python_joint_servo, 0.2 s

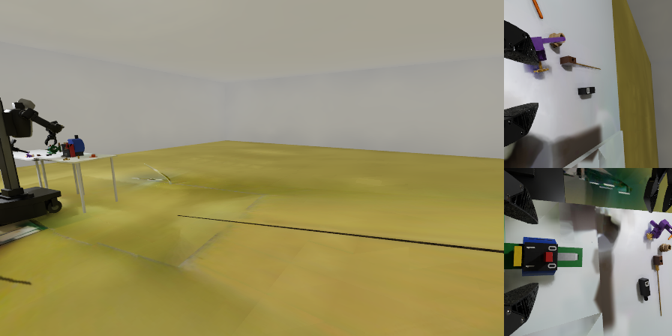R joints -50 -32 68 -126 -39 73 21, 317 58 170, 3 52 -85, 100 -6 0, 77. L joints 60 39 -1 -95 33 -37 14, 204 441 66, 91 10 -41, 7 -99 -10, 51. Camera -1644 -3842 562, 90 38 -21, 39 -92 0
right.servo_j([-0.876, -0.559, 1.180, -2.191, -0.673, 1.278, 0.375])
right.gripper.move(0.077)
left.servo_j([1.049, 0.686, -0.023, -1.650, 0.573, -0.637, 0.239])
left.gripper.move(0.051)

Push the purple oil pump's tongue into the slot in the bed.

right.servo_j([-0.889, -0.540, 1.211, -2.167, -0.655, 1.293, 0.368])
right.gripper.move(0.078)
left.servo_j([1.012, 0.605, -0.017, -1.606, 0.613, -0.644, 0.303])
left.gripper.move(0.050)
